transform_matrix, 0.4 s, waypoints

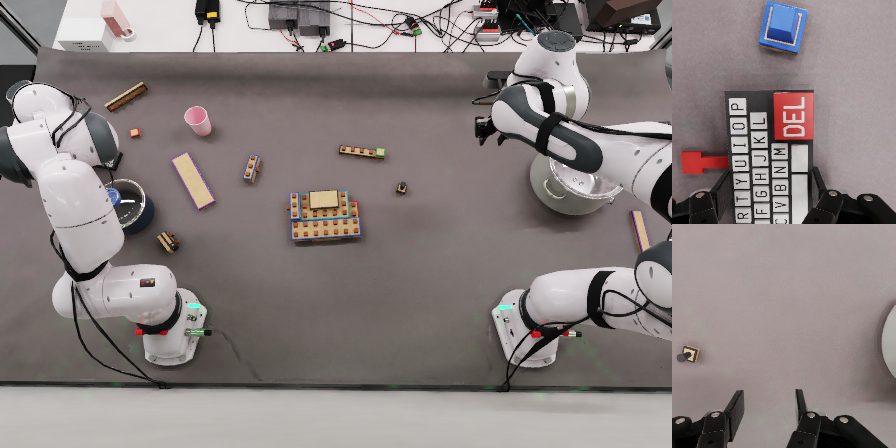R 430 -386 279, -1 0 -100, -2 -100 0, 47. L 532 888 18, 0 1 -100, 98 -19 0, 68. Camera -154 26 1214, 34 1 -94, 1 -100 -1
right matrix: 1.000 -0.018 -0.010 0.430 -0.018 -1.000 -0.003 -0.386 -0.010 0.004 -1.000 0.279; gripper: 0.047
left matrix: 0.188 0.982 0.002 0.532 0.982 -0.188 0.007 0.888 0.008 0.000 -1.000 0.018; gripper: 0.068

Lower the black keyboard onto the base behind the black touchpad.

right matrix: 0.994 -0.107 -0.017 0.397 -0.107 -0.994 -0.005 -0.440 -0.016 0.007 -1.000 0.262; gripper: 0.065
left matrix: 0.187 0.982 0.038 0.534 0.982 -0.187 -0.001 0.881 0.007 0.038 -0.999 0.075; gripper: 0.027
